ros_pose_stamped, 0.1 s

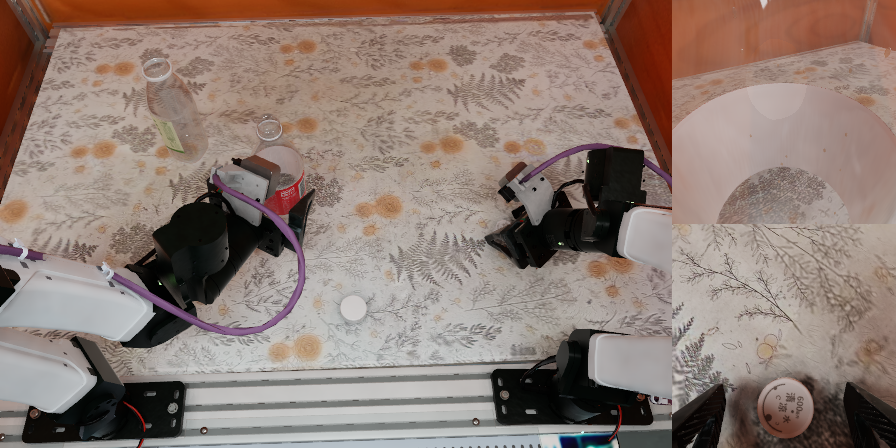R 252 -265 17, 48 42 -77, 65 -76 -1, 65. L 269 72 129, 86 -48 -18, -49 -87 -1, 91. Camera -126 4 708, 49 -1 -87, -3 -100 -1
right_pose: {position: {x: 0.2518, y: -0.2653, z: 0.0171}, orientation: {x: -0.883, y: -0.327, z: -0.315, w: 0.120}}
right_gripper: {position: 0.0650}
left_pose: {position: {x: 0.2688, y: 0.0723, z: 0.1289}, orientation: {x: 0.743, y: -0.199, z: 0.619, w: 0.161}}
left_gripper: {position: 0.0910}

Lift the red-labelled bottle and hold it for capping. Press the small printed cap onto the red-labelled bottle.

right_pose: {position: {x: 0.2523, y: -0.2667, z: 0.0178}, orientation: {x: -0.884, y: -0.326, z: -0.316, w: 0.118}}
right_gripper: {position: 0.0651}
left_pose: {position: {x: 0.2693, y: 0.0728, z: 0.1313}, orientation: {x: 0.739, y: -0.198, z: 0.623, w: 0.163}}
